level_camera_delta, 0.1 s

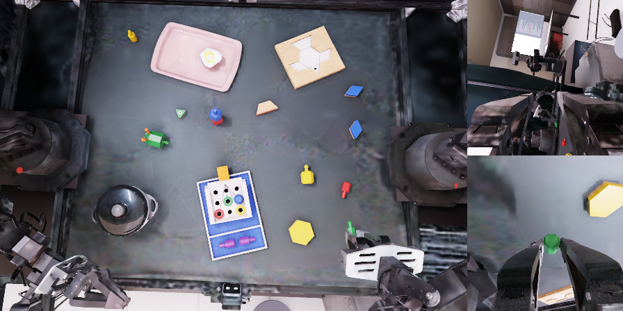R 260 631 -77, -15 95 26, -99 -16 -1, 16. L -191 506 -172, 85 5 -53, -14 98 -14, 29. Camera 708, 0 99 15, 100 0 0

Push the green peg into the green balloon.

R481487506483513509485 L500500500500500500501
